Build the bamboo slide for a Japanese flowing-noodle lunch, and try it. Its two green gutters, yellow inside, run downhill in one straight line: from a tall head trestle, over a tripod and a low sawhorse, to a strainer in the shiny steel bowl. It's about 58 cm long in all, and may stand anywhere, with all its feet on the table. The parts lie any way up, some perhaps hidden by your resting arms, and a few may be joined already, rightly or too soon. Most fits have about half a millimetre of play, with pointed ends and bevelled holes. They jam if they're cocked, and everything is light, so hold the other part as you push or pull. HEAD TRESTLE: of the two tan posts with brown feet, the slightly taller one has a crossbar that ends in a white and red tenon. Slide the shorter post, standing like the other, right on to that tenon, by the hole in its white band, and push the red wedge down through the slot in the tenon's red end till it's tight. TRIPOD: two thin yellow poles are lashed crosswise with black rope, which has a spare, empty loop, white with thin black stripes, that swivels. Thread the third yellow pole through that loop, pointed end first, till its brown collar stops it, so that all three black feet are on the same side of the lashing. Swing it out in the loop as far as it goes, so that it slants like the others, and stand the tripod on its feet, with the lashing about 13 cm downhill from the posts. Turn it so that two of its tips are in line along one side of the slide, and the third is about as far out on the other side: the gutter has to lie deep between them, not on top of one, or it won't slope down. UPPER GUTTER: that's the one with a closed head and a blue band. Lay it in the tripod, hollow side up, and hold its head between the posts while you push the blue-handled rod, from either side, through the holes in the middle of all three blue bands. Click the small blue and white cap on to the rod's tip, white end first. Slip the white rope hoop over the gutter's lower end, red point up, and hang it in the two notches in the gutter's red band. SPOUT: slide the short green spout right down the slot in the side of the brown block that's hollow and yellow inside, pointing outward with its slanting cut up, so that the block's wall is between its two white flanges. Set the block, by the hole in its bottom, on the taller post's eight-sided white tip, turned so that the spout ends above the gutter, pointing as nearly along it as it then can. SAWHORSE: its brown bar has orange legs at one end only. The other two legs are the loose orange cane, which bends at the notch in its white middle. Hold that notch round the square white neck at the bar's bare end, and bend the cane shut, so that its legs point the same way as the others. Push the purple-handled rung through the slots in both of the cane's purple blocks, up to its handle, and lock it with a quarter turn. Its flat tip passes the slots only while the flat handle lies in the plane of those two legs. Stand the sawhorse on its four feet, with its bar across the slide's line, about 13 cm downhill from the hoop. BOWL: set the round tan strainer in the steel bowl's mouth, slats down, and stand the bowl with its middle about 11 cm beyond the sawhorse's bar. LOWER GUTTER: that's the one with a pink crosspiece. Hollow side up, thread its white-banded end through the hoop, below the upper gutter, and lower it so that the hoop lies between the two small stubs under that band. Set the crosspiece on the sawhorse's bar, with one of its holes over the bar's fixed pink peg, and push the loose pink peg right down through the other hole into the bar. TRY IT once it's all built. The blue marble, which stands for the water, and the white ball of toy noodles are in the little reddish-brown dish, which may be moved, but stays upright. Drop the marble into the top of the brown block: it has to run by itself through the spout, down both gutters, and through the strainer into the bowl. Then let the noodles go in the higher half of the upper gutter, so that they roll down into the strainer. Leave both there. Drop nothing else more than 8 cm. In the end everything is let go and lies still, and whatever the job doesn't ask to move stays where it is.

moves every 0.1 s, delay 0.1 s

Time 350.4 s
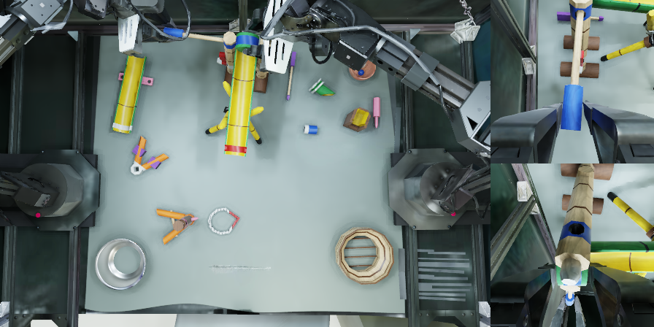C585 R502668328452586517510486599030 L465671334564577498505498600019

R494500493 L535497480500506498500
R493500492 L536497479499506497506
R492500491 L538497477499507497500
R491500490 L538497474499507497500
R491500490 L539496473499508497500
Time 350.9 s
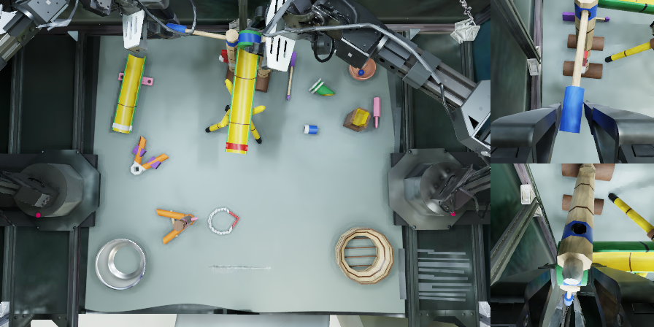C585 R502668329453586517511486598030 L467671336563577500504497600020

R490501489499497501490 L540495473499508497500
R490500489499497501490 L538494473499507497500
R491501489 L532495475499507497500
R495501494 L508498493500502499506
R499502497 L495499506
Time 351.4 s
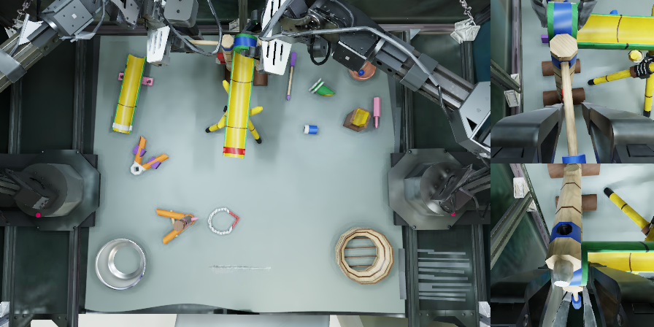C585 R500667327451586516509487599030 L480670327565575493513498599014

R499502498 L494499506
R499502498 L494499505500499500506
R499502498 L495499505
R499502498 L494499505
R500502499 L495499504501499500506
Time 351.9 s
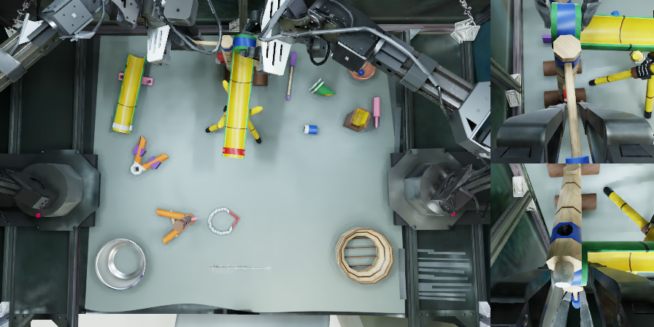C585 R500667327451586516509487599030 L480670328566575493512498599009

R500502499 L494499504
R500502498 L494499504
R500502498 L494499503500499501506
R500502499 L495499503
R499502498 L494500503
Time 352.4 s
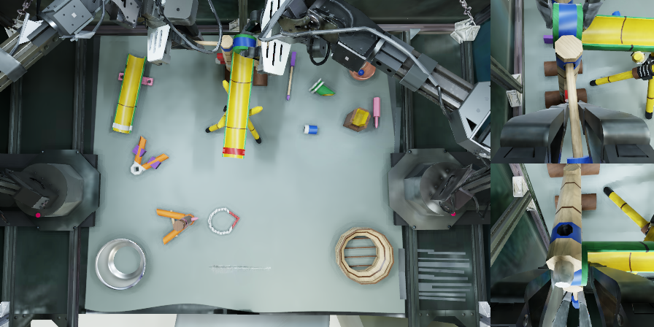C585 R500667327451586516509487599030 L480670328566575494512498599006

R500502499 L494499504
R500502499 L494499504501500500537
R500503499 L494500504501500500537
R500502499 L494499504501499500524
R500502499 L494500503500500501506
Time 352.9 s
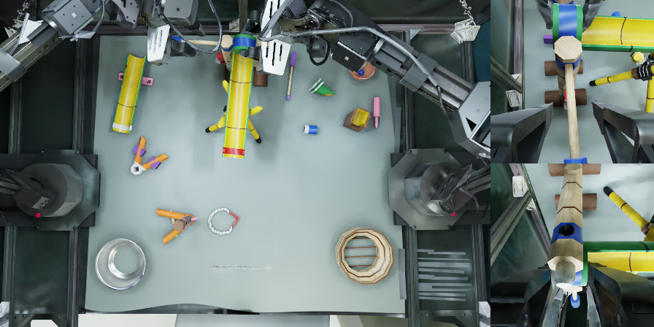C585 R500667327451586516509487599030 L480670328566575494512498599042

R500502499 L494500503
R500502499 L494500504
R501502498 L494499505
R501502498 L494500505
R501502498 L494500504
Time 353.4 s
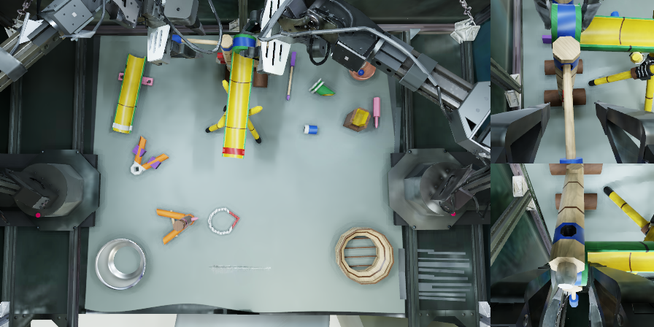C585 R500667327451586516509487599030 L480670328565575493512499599042

R500502499 L494500504
R500502499 L494499504
R500502499 L494499504
R500502499 L494500504
R501502498 L494500504
R500502499 L494500504
R501502499 L494499504
L494500504
R501502499 L494499505
L495500504
R501502499 L495499504
L495500504
R501502499 L495499504
R501502499 L495499504
R501502499 L488499505
L481499505
L475499506
L473499503
L473498501
L473498500
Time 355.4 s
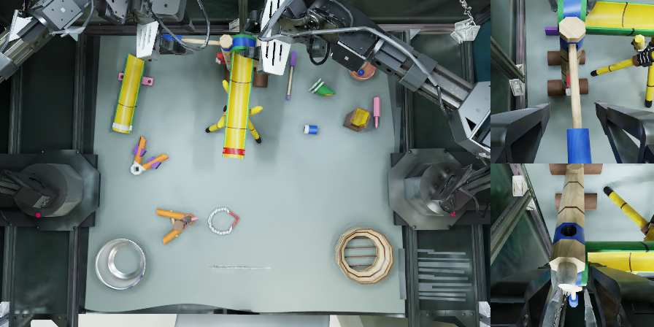C585 R500667327451586516509487599030 L473670330565576493512498599042

L474498500
L477499500
L481499499
L486499498
L488499498
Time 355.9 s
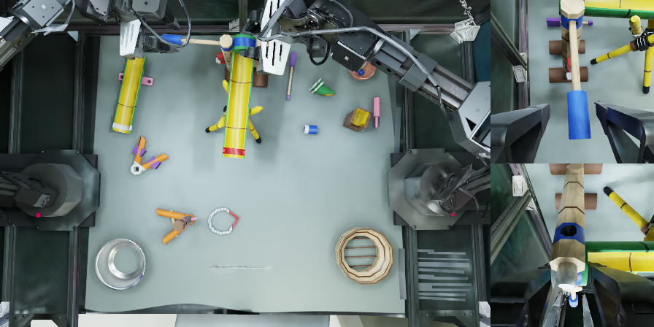C585 R500667327451586516509487599030 L466670331565576494512498599042

L487500499
L485499499
L485500499
L486499499
L489500498
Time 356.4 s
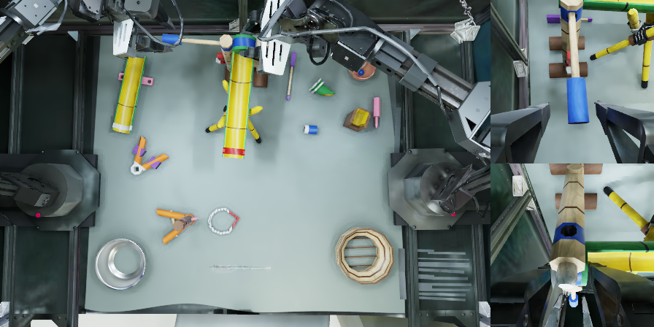C585 R500667327451586516509487599030 L463670331565576494512498599042

L492499498
L493500498
L494499498
L494499498
L494499498
L494499498
L494499498
L494499498
L494499498
L494499498
L495500499
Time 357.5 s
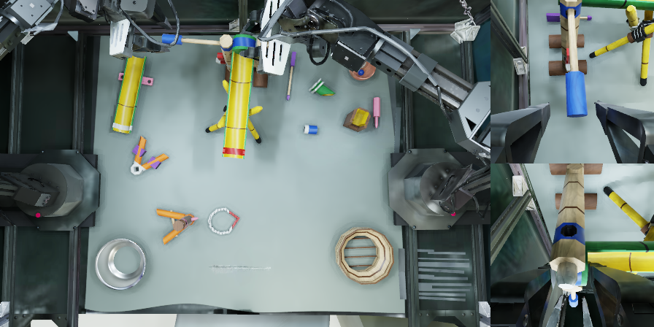C585 R500667327451586516509487599030 L461670331565576494512498599042

L496500499
L496500498
L496500498
L497500499
L498501499
L498501499
L498501499
L498500499
L498500499
L498500500
L498500500
L498500500
L498500500
L498500500
R500501499500500502490 L500500499500499500490
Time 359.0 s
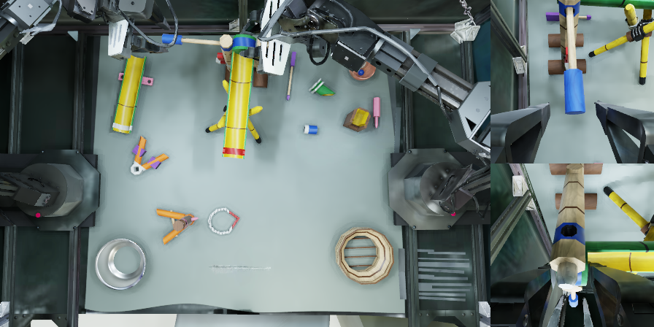C585 R500667327451586516509487599030 L461670330565576494512498599042

R499501499501500505490 L504498499500500500490
R500501501501501506490 L506499498500500500494
R500500502501501507490 L508498498
R501501502500501504490 L510497498
R500501502 L510497498
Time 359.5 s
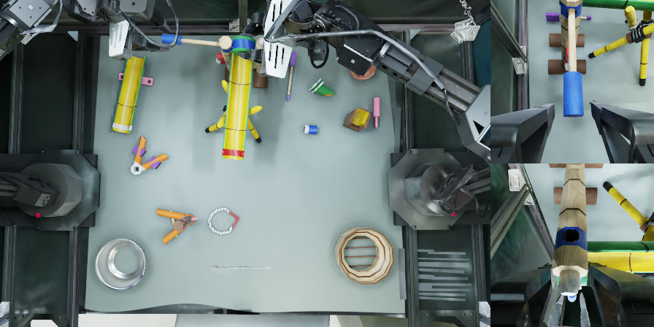C585 R499667326445582516509487599030 L462670330565576494511499599033

R500501503 L507497500
R500500502 L506497501
R500500502 L504497502
R500500502 L504497502
R500500502 L504498502
R500500502 L503498502
R500500503 L504498501
R500500502 L503498502
R500500503 L503498502
R500500502 L504498502
R500500503 L503498502
R500500502 L503498502
R500500502 L504497502
R500500502 L503498502
R500500503 L503497503
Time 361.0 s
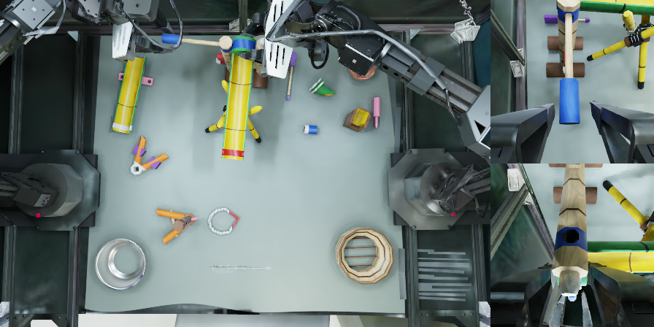C585 R499667326445582516509487599030 L463669329565576494511498599033

R500500503 L503498502
R500500502 L503498501
R500500502 L502499500
R500500502 L502499500
R500500503 L502500500
R500500502 L502499500
R500500503 L503499500
R500500503 L502499501
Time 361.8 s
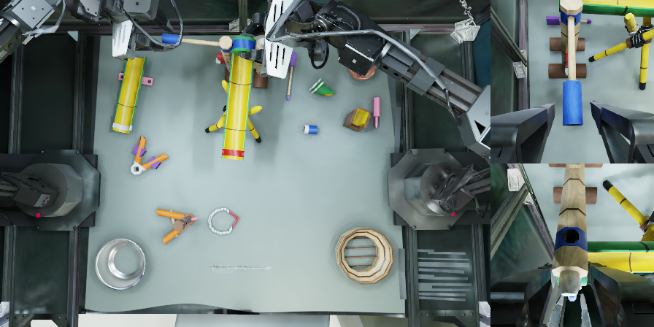C585 R499667326445582516509487599030 L464668330565576495511498599033

R500500503
R500500502
R500501502
R500500502
R500500502
R500500503
R500500503
R500500502
R500500502 L500501499500500500495
R500501503 L500500500500500500495
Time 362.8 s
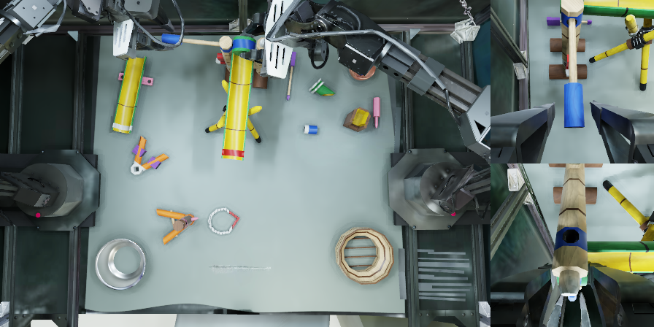C585 R499667326445582516509487599030 L464668330565576494511498599030

R500500502 L500501499500500500493
R500500502 L500501499500500500493
R500500503 L500501499500500500493
R500500502 L500501498499500500493
R500500502 L500501499499500500493
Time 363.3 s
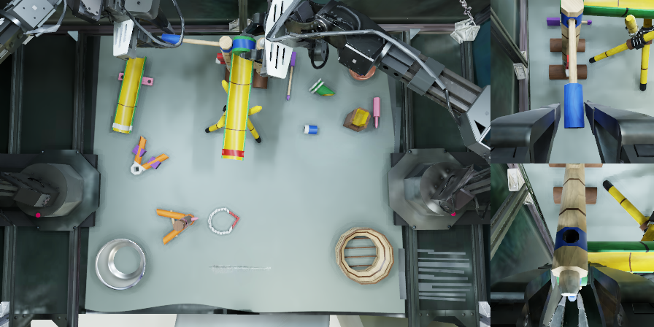C585 R499667326445582516509487599030 L464668330565576494511498599019

R500500502 L500500499500500500493
R500500502 L500500500500500500493
R500500502 L499501499500500500495
R500500502 L500501499500500500495
R500500502 L500500500500500500506
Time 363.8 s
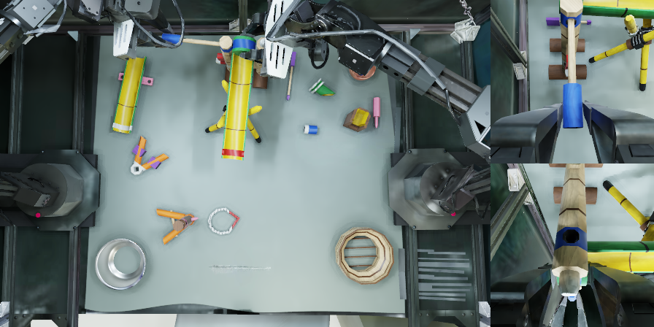C585 R499667326445582516509487599030 L464668330565576494511498599017

R500500502
R500500502
R500500502
R500500502
R500500502
R500500502
R500500502
R500500502
R500500502
R500501503
R500500502
R500500502
R500500503500500499490
R500499503500500497490 L500499500
R500500503500500495490 L500498501
R500499503500501495490 L499498502
R499498504500501495490 L499498503
R499498504500500495490 L499497503
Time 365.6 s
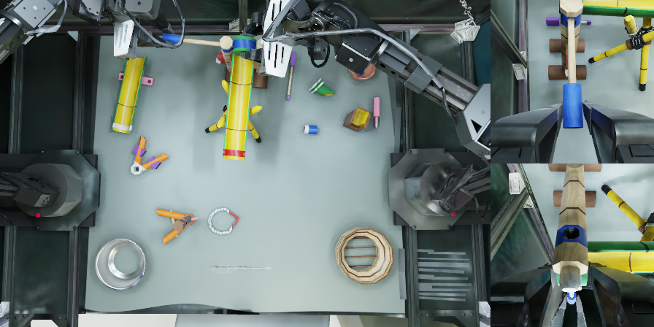C585 R500667326449585515509487599030 L464668330565576494512498599017

R500498504501500497490 L499496503
R500499504 L499498503
R499499504 L499497503
R499498504 L499497503
R499498504 L499498503
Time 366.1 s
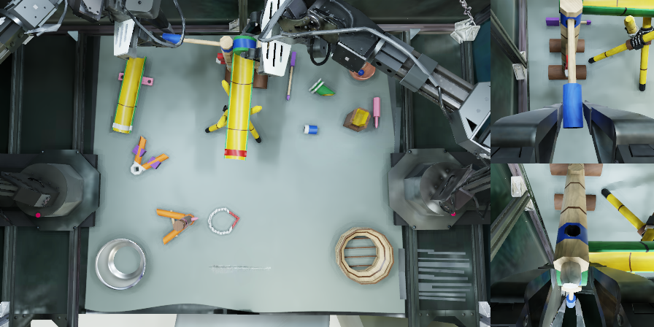C585 R500667326451586515507487599030 L464668330565576494512498599017

R499498504 L499498503
R499498504 L499498503
R499499504 L499497503
R499498504 L499497503
R499498504 L499498502
R499498503 L499497503
R499498503 L499497502
R500499502 L499497502
R500499502 L499497502
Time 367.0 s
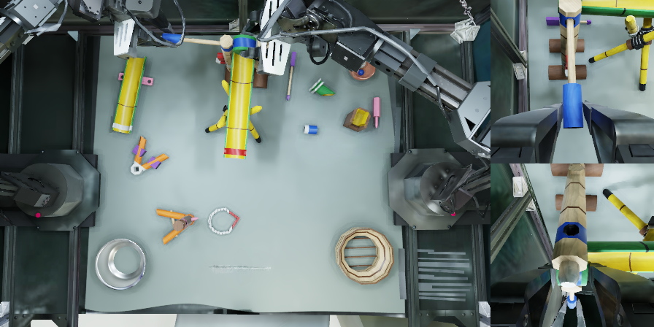C585 R500667327452586515508487599030 L464668330565576494512498599017

R500498501 L499497502
R500498501 L499497502
R500498502 L499497502
R500498502 L500497502
R499498501 L500498501
R500498502 L500498501
R500498501 L500498501
R500498502 L500498501
R500498502 L500498501
R500498501 L500498501
R499498501 L500498501
R500498501 L500498501
R500498501 L500498501
R500497502 L501498501
R500497502 L503498501
R499496502 L504498501
R499496502 L505498501
R499496501 L506498501
R499495501 L507499499
R498495501 L508499499
R498495501 L509499499
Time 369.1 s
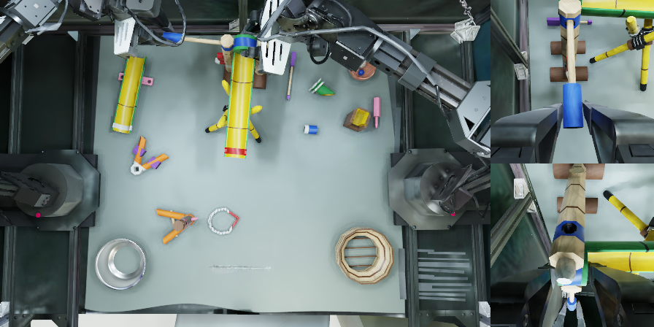C585 R500667327453587516508487599030 L464668330565576494511498599017

R498495500 L509498499
R498495500 L510499498
R497495499 L510499498
R497495499 L509499497
R496495498 L509499497
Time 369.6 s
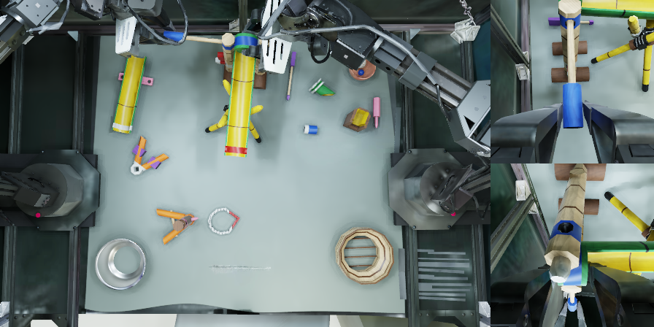C585 R501667328453587516509487599030 L465668331564576495511498599017

R496495498 L509499497
R496495498 L509499496
R496494498 L509499497
R496494498 L509499496
R496495498 L509499496
R496494498 L508499496
R496495498 L509499496
R496496498 L508499496
R497495498 L509499496
R496495498 L509499496
R496494498 L508499496
R496493497 L508499495
R496493497 L508499495
R496492496 L508498496
R496492496 L507498495
R496491496500500503490 L507498495
R496490496501500503490 L507497495
R496490496501499503490 L506498494
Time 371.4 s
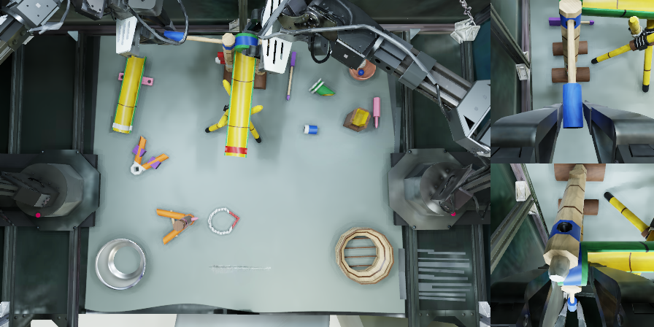C585 R501667327453587515509487599030 L465668331564576495511498599017

R497489497501500503490 L505498495
R497489496501500503490 L505497495
R497489496501500503490 L505497495
R497489497501500503490 L505497495
R497489497501500503490 L505497495
R497489497501499503490 L505497495
R497489497501500503490 L505498495
R498489497 L504498496
R497489497501500503490 L504498495
R497489497501499503490 L504498495
R497489497501499503490 L504498496
R497489497501500503490 L504498495
R498490497 L504498496
R498489498501500503490 L504498495
R498489498501500503490 L504498495
R498489498501500503490 L505499496
R498489498501500503490 L506499497
R498489498501500503490 L506499498
R498489498501500503490 L507501498
R497489497501500503490 L508502498
R498490498 L509502498
R498490498 L510502498
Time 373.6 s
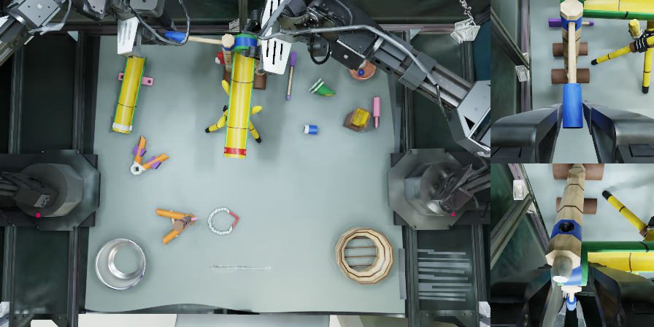C585 R500667327453587515509488599030 L466668331565576495511497599017

R497490498 L511502498
R498490498 L512502498
R498490498 L512502498
R498490498 L512501499
R500490500 L511501500
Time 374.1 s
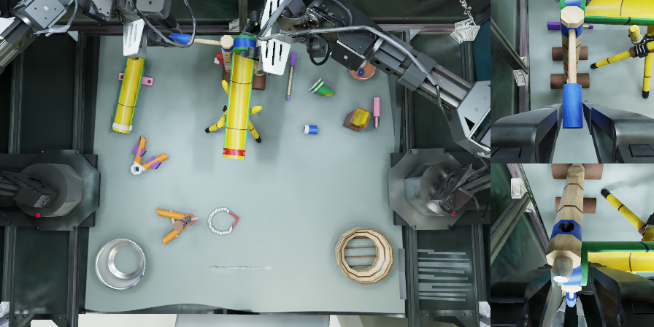C585 R500667326452587514509488599030 L469668330565576494511498599017

R500490500 L511501500
R500491500 L512501500
R499491500 L510501500
R500490500 L507500500
R499492500 L506501500
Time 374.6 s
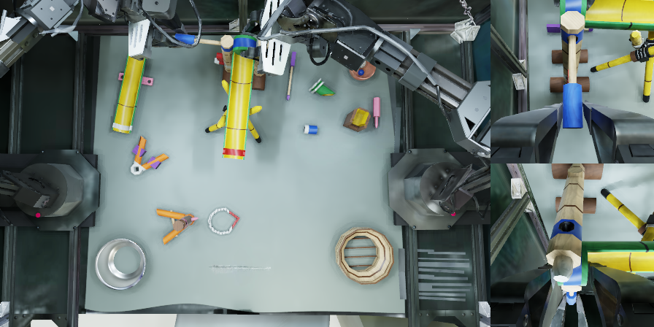C585 R500667326452587515509488599030 L471669330565576494511498599017

R499491500 L505501501
R499491500 L505501501
R499491500 L505501500
R499491500 L504500501
R499492500 L505501501
R499492500 L505501501
R499492500 L504501501
R499494500 L504501501
R499493500 L504501500
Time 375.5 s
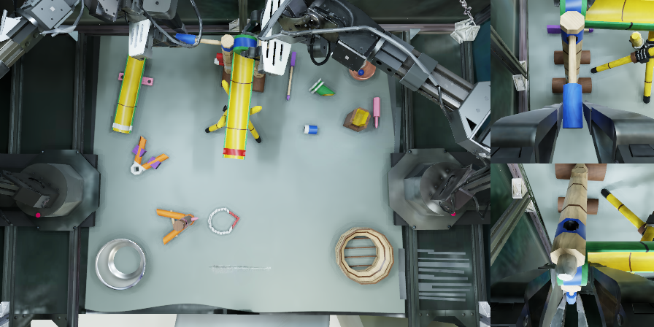C585 R500667326452586515509488599030 L471668330565576494511498599017

R499494500 L504501500
R499494500 L504501500
R499494500 L504501501
R499494500 L504501501
R498494500 L503502500
R498494500 L503501500
R498494500 L503501500
R498494500 L503501500
R498494500 L506501500
R498494500 L508501499
R498494500 L511502499
R498494499 L513501498
R497494498 L514501497
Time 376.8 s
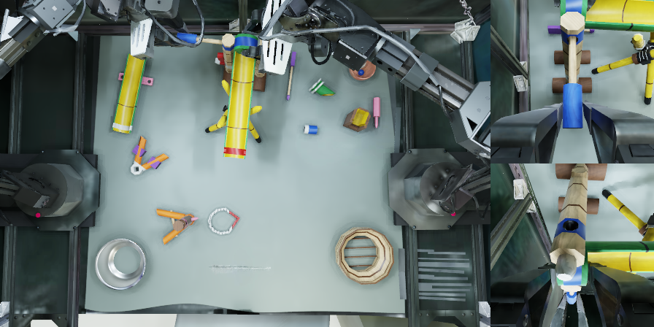C585 R501666327452587515509488599030 L472668330565576495511498599017

R497494498 L515500496
R497494498 L515500496
R496494497 L515500496
R497495498 L515501497
R496495498 L514500497
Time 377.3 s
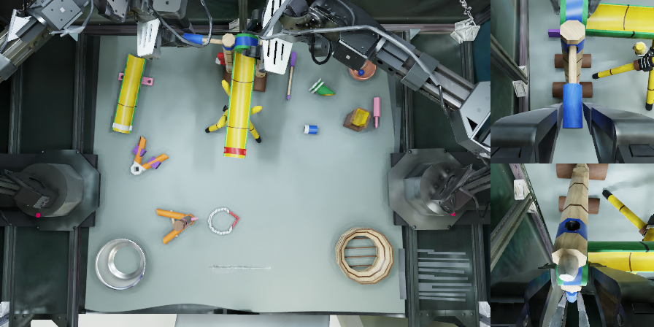C585 R501666327452587515510488599030 L476668330565576495511498599018

R496494498 L514500497
R496494498 L515500496
R496495497 L513501495
R496494498 L508501497
R497495499 L505501498
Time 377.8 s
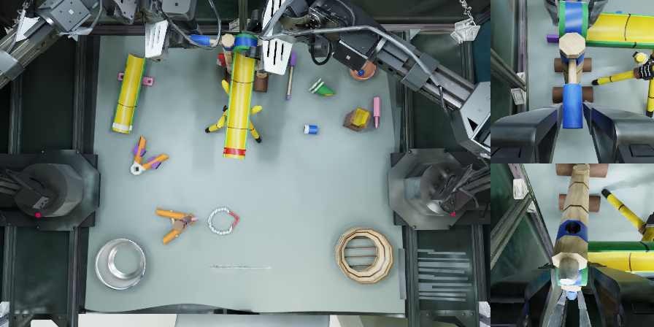C585 R500666327452586515509488599030 L479668329565576494511498599018

R497495500 L504501499
R497494500 L504501500
R497495500 L503501499
R497494500 L504500500
R497495500 L503501499
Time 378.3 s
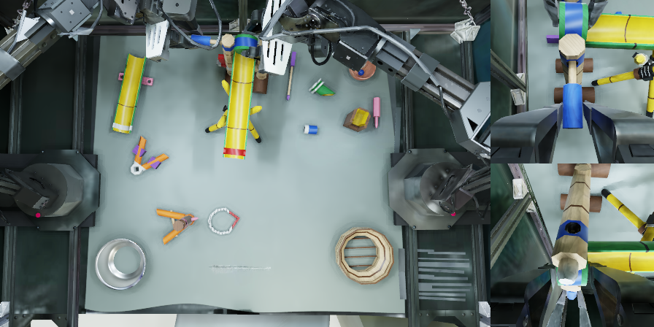C585 R500666326452586515509488599030 L479668329565576494511498599017

R497494500 L503501499
R498495499 L504500500
R498496500 L504500500
R498496499 L503501499
R498496500 L503501499
R498496499 L506501499
R498496499 L509501499
R498496499 L511501498
R498496499 L512501498
R498496499 L512501499
R498497500 L513501498
R498497499 L512501499
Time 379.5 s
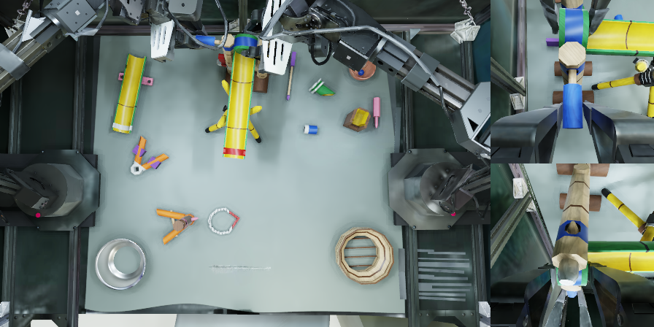C585 R500666327452586515509488599030 L482668329565576494511498599018

R498497499 L513501498
R499498499 L512502499
R499498499 L512502499
R498498499 L509503499
R498498499 L507502498
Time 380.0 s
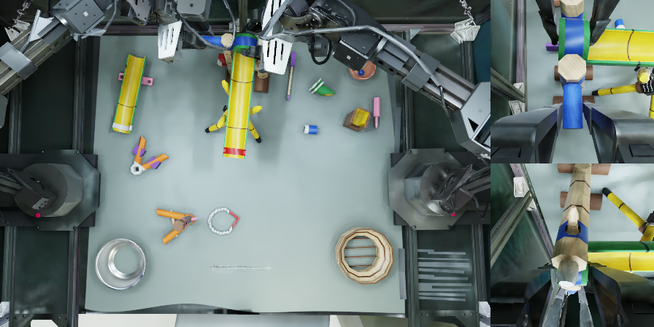C585 R500666327452586516509487599030 L486668328565576494511498599018

R498498499 L505502499
R498498499 L505502499
R499498500 L505503499
R499498500 L505503499
R499498500 L506503498
R498498499 L506503498
R498499499 L505503499
R498499499 L505503499
R498498499 L505503499
R499499499 L505503499
R498499499 L505503499
R498498499 L505503499
R498499499 L505503499
R498499499 L505503499
R499500499 L504503499
R498501499 L504504499
R499501499500499501490 L504504499
R499502499 L503504499
R499503499500500502490 L503505499
R498504498 L502505499
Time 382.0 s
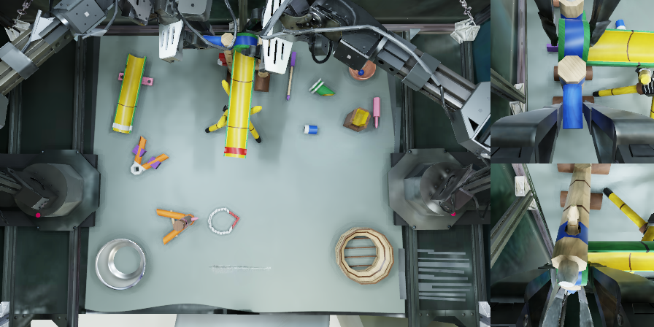C585 R500666327451586516508486599030 L486668329565576495511498599017

R499504498 L503505498
R499504497 L503505497
R500504497 L503506497
R500505497 L502506497
R500506497499500501490 L502507497
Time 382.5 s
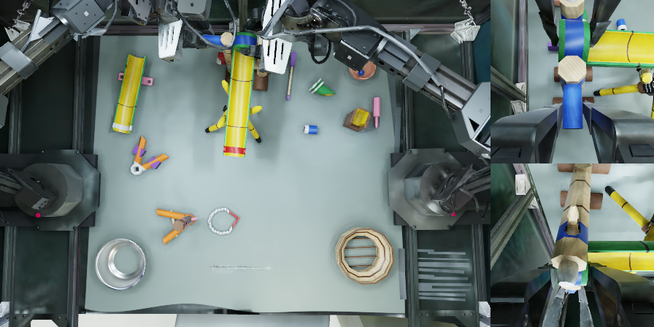C585 R500666327450585517509486599030 L485668329565576495511498599017

R500506497 L502506498
R500505497 L502506498
R500504496 L502506497
R500505497 L502506497
R500505497 L503505497
R500505496 L503505497
R500505497 L502506497
R500505497 L503505497
R500504497 L503505497
R500504497 L502506497
R500505496 L502506497
R500504497 L502506497
R500505497 L502506497
R500504497 L503505497
R500505497 L502506497
R500504497 L502506497
R500505497 L502506497
R500504497 L503505497
R500505497 L502506497
R500506496 L502506496
R500506496 L502507496
R500506496 L503507496
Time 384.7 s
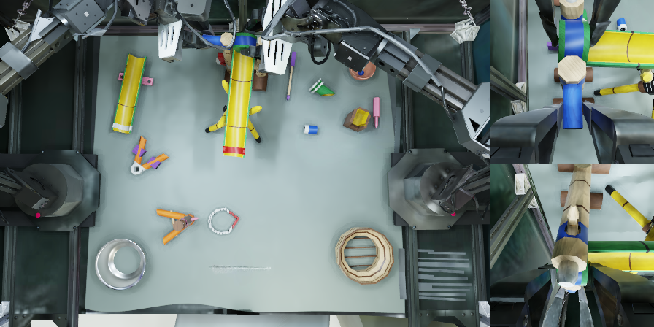C585 R500666327449584517509486599030 L485668329565576495511497599017

R500506496 L502507496
R500507496 L503506496
R500507496 L502507496
R500507496 L502507496
R500507496 L503507496
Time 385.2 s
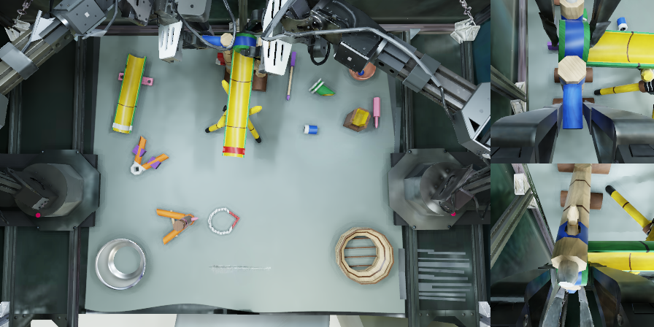C585 R500667327449584517509486599030 L485669329565576495511497599017

R500508495 L502507496
R500508495 L502507496
R500508495 L503507495
R500506495 L503506495
R500507495 L503506496
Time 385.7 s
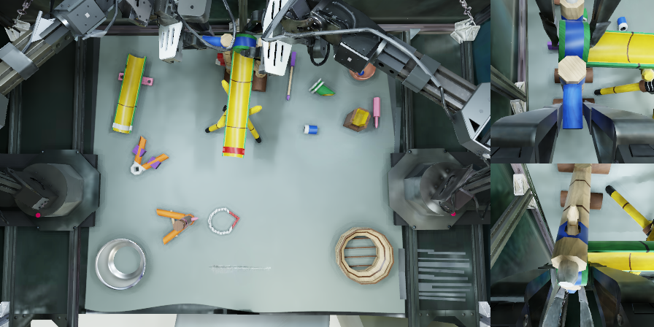C585 R500667327449584517509486599030 L485669329565576495511497599017

R500506495 L503506495
R500506495 L503506495
R500506495 L503506496
R500506495 L502506496
R500507495 L503506495
R500506495 L503506496
R500506496 L503506496
R500506495 L503506496
R500506495 L502505495
R500506496 L503506496
R500506495 L503506496499501500490
R500507495 L503506496
R500506495 L503506496
R500507495 L502506496
R500507495 L502506496
R500507495 L502506496
R500506495 L502506496
R500507495 L502506496
R500506495 L502506496
R500506495 L503506495
R500507495 L502506496
R500507495 L502506495
R500507495 L502506496
R500506495 L502506496
R500507495 L502506496
R500507495 L502506496
R500506495 L502506496
R500507495 L502506496
R500507495499500500516 L502506495
R500507495499500500516 L502506496
R501507495498500499514 L502506496
